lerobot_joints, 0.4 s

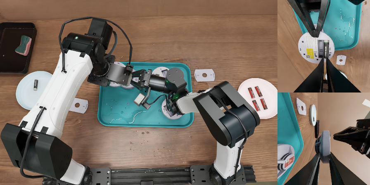R joints 28 120 46 72 -45 -99, 356 78 145, 29 96 -2, -11 6 99, 23. L joints -17 102 93 -73 1 90, 346 146 182, 14 -7 -99, -95 27 -15, 7. Camera 63 35 809, 33 0 -94, -3 -100 -1
{"right_j1.pos": 28.1, "right_j2.pos": 120.1, "right_j3.pos": 46.3, "right_j4.pos": 71.8, "right_j5.pos": -45.1, "right_j6.pos": -98.5, "right_grip.pos": 24, "left_j1.pos": -16.7, "left_j2.pos": 101.7, "left_j3.pos": 92.9, "left_j4.pos": -72.5, "left_j5.pos": 1.0, "left_j6.pos": 89.5, "left_grip.pos": 7}

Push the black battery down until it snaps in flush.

{"right_j1.pos": 28.1, "right_j2.pos": 120.1, "right_j3.pos": 46.3, "right_j4.pos": 72.0, "right_j5.pos": -45.5, "right_j6.pos": -98.4, "right_grip.pos": 0, "left_j1.pos": -16.6, "left_j2.pos": 108.2, "left_j3.pos": 91.1, "left_j4.pos": -72.6, "left_j5.pos": 2.3, "left_j6.pos": 90.0, "left_grip.pos": 7}
